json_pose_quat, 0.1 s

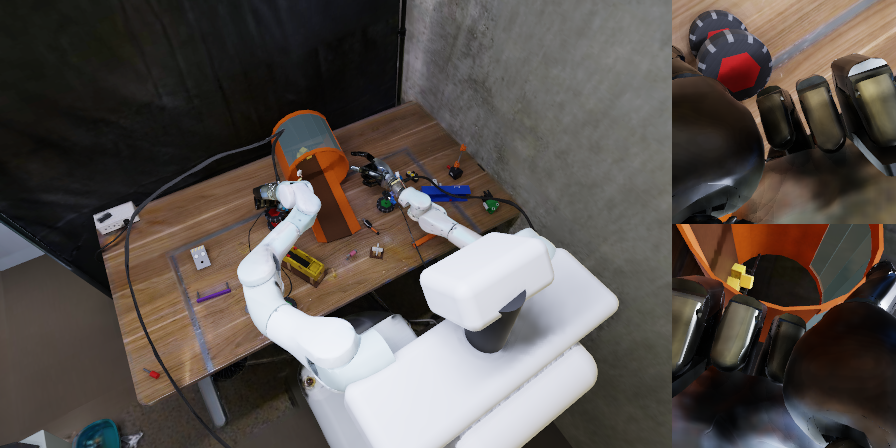R 685 -210 167, 61 72 33, -79 49 38, 94, tips 23 -106 246, 22 -222 245, 32 -137 143, 51 -142 133, 63 -143 118. L 684 111 105, -7 16 -98, 92 40 0, 94, tips -54 115 236, -58 226 234, -17 148 143, 1 156 132, 19 160 122. Camera -127 333 1249, 48 -28 -83, -50 -86 0
{"right": {"position": [0.685, -0.210, 0.167], "rotation": [0.652, -0.131, 0.564, 0.489], "gripper": 0.094, "thumb": [0.023, -0.106, 0.246], "index": [0.022, -0.222, 0.245], "middle": [0.032, -0.137, 0.143], "ring": [0.051, -0.142, 0.133], "little": [0.063, -0.143, 0.118]}, "left": {"position": [0.684, 0.111, 0.105], "rotation": [0.073, -0.547, -0.833, -0.049], "gripper": 0.094, "thumb": [-0.054, 0.115, 0.236], "index": [-0.058, 0.226, 0.234], "middle": [-0.017, 0.148, 0.143], "ring": [0.001, 0.156, 0.132], "little": [0.019, 0.160, 0.122]}}

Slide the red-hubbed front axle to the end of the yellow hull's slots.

{"left": {"position": [0.683, 0.113, 0.094], "rotation": [0.074, -0.545, -0.834, -0.046]}}
